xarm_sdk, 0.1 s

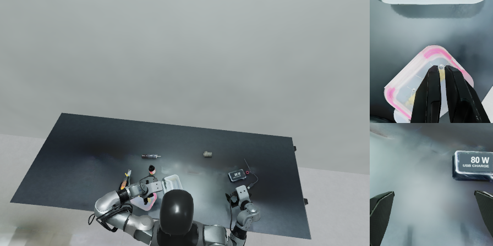R 238 -275 107, 72 32 -62, 40 -92 -2, 82. L 203 164 68, 10 -27 -96, -94 -35 0, 7. Camera -98 -9 1217, 57 2 -82, 7 -100 2
right.set_servo_cartesian([238.5, -274.6, 107.2, -178.3, -51.9, 22.2])
right.set_gripper_position(850)
left.set_servo_cartesian([203.2, 163.8, 67.9, -179.9, -17.0, -69.5])
left.set_gripper_position(68)

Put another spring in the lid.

right.set_servo_cartesian([238.5, -274.8, 107.4, -178.4, -51.9, 22.3])
left.set_servo_cartesian([187.0, 184.3, 53.0, -180.0, -17.5, -69.2])
left.set_gripper_position(12)
